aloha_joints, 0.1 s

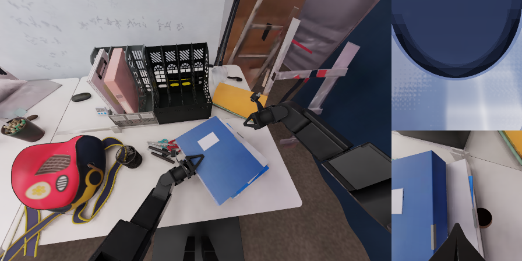R joints -22 37 33 -83 -62 12 63, 546 -209 169, 21 49 -85, 51 -79 -34, 0. L joints -10 -4 -19 67 91 -33 -37, 402 -5 100, 56 -83 0, 1 0 100, 58. Torso joints 0. Base. Camera 218 25 673, 50 -1 -87, 0 -100 1
[-0.176, -0.072, -0.332, 1.172, 1.589, -0.582, -0.649, 0.58, -0.388, 0.649, 0.583, -1.454, -1.081, 0.213, 1.108, 0.00, 0.000, 0.000, 0.000, 0.000]

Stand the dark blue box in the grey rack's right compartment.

[-0.181, -0.073, -0.332, 1.179, 1.592, -0.581, -0.650, 0.17, -0.388, 0.649, 0.583, -1.454, -1.081, 0.213, 1.108, 0.00, 0.000, 0.000, 0.000, 0.000]
